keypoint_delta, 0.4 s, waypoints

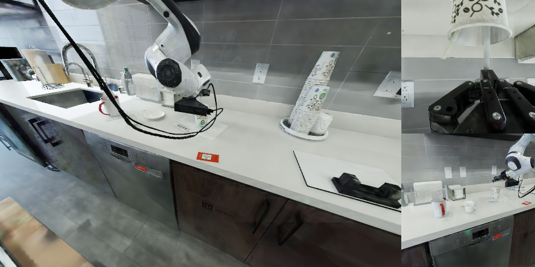R 6 183 671, 26 39 88, -96 -1 28, 8. Camera 359, 2 53 85, 100 -4 0

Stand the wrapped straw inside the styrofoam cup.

R497497499492500502507500498
